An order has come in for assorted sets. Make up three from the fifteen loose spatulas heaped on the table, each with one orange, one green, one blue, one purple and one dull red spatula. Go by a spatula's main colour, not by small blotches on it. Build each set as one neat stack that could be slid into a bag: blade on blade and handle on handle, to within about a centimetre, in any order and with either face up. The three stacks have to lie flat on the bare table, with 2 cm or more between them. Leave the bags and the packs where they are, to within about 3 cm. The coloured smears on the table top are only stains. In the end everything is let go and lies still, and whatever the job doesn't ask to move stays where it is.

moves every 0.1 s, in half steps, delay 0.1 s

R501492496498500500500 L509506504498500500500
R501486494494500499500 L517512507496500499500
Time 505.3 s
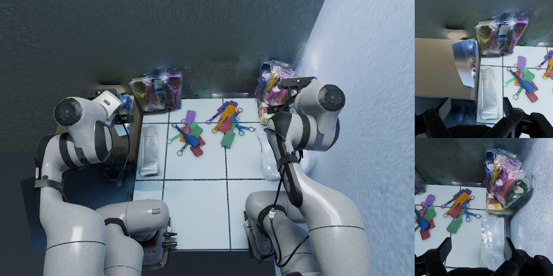C561 R574700390496586550600499508090e567661238 L414701379496587549600500507090e441659229

R501464484488500500500 L544530517490500500500
R503440476480500498500 L568544526484500499500
R504406468474500497500 L606568541478498496500
R503384466468500496500 L634584555474498495500
R503372466464500495500 L649596564473498495500
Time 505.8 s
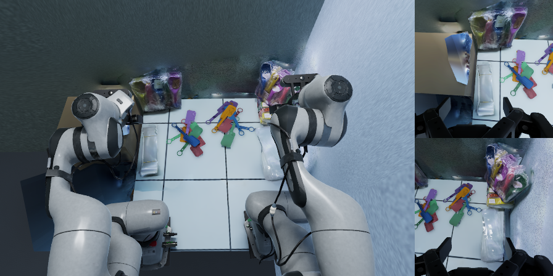C561 R575693385496590543600500508090e567659239 L423708381495591542600502507090e441655234

R502368468462502495500 L654600569471500494500
R504368470462502497500 L653598571471500492500
R504368470462502497500 L653594575471498492500
R504368470462502497500 L652592576471498492500
R502366468462502495500 L656592577469498492500
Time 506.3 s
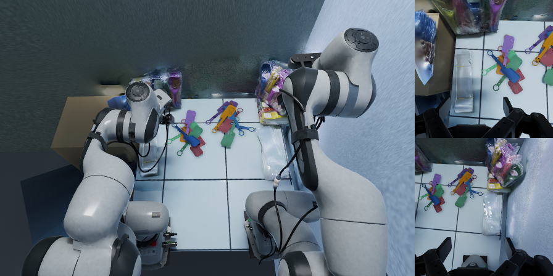C561 R575671375497597523600501509090e566650250 L449728390496596526600503507090e440640256

R503380474464502495500 L658594576469498492500
R502392480467502494500 L660596576469496492500
R504420491474502495500 L645586571471496490500
R505440497481502494500 L626574563475496493500
R504462503487502493500 L590550552481496494500
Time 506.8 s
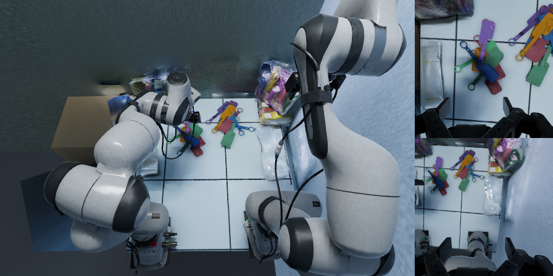C561 R575653368498600505600502508090e566640264 L476746400498600508600501507090e443633288

R504476501491502494500 L562530539486498497500
R504484501495502495500 L532510525492498500500
R504488499497502495500 L514494513
R505488497497502495500 L505486505
R505488497497502495500 L502484502
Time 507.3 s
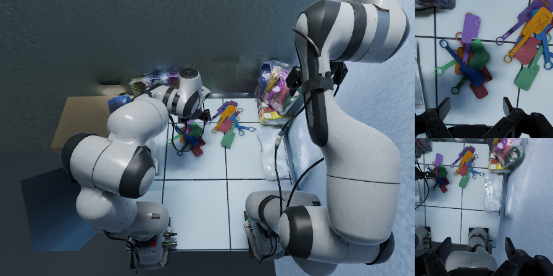C561 R575650369498600501600502508090e566638270 L486754405502600500600498507090e444634305

R502490498 L502486500
R500494502 L502488500
R499498504 L502490500
L502492500
hold
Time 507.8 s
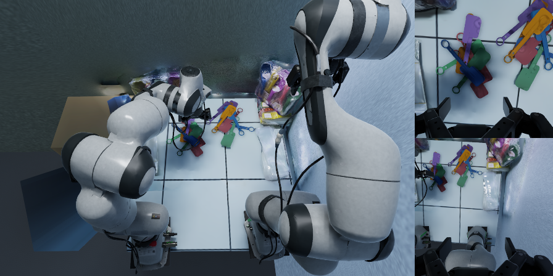C561 R576649369500600500600500507090e567638271 L486752406500600500600500508090e444634305

hold
hold
hold
L493504503500510500460
L489508506500520500460
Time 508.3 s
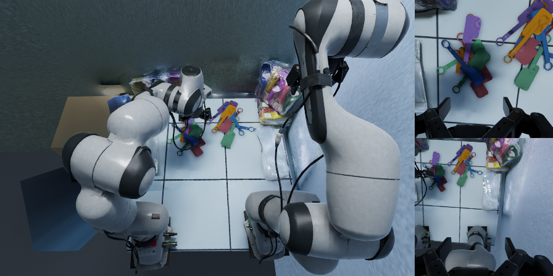C561 R576649369500600499600500507090e567637271 L486752406500600500600500508090e444634305

L479520514500550500460
L469532524498576498463
L452550538498602498478
L441566552498618498487
L435576563501628496500
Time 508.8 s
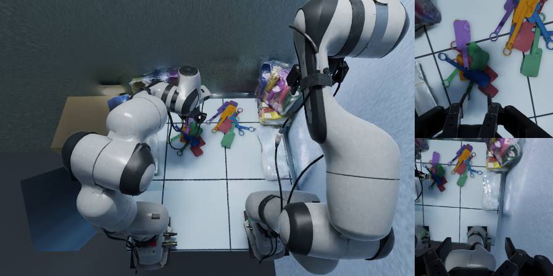C561 R576649369500600499600500507090e567637271 L481754408498600499595501469037e443635308

L436580567501634496500
L436580569501636496500
L438576569501636496500
L440574570501636496500
L440572570501636496500
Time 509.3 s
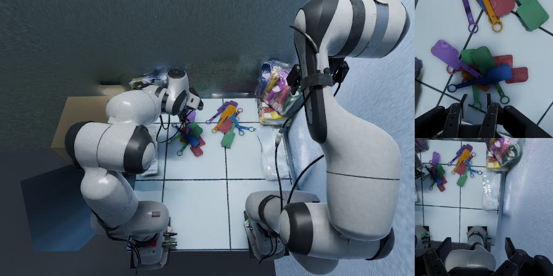C561 R576649369500600499600500507090e567637271 L467767417498600499539500408036e440638320

L440572570501636496500
L440574570501636496500
L449566563501626494500
L459560555501616494500
L475544544501588494500
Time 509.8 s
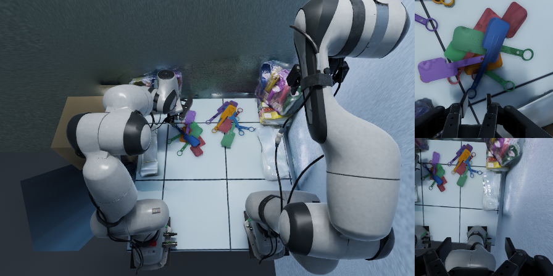C561 R576649369500600499600500507090e567637271 L454779427498600499457498410036e435644332

L487532534501564494500
L499518524503540494500
L507510518503524494500
L508506514503514494500
L506504511503510494500
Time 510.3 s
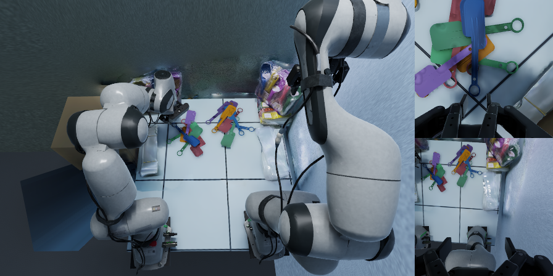C561 R576649369500600500600500507090e567637271 L451783431498600498431497428036e432647337

L504506509503508494500
L502506509503506494500
L500508508503504496500
L501508504
L504506503
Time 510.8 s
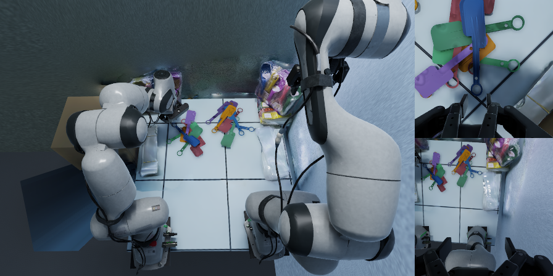C561 R576649369500600500600500507090e567637271 L452783432499600499429499430036e431648338

L504502501
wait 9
L506508491
L514516482
L536532460
L560546440500496500500
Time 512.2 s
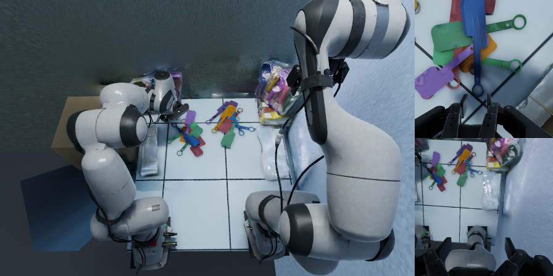C561 R576649368500600499600500507090e567638271 L453785432500600500428500431036e431648338

L561552438
L551550445
L529540465
L510532482
L500528490
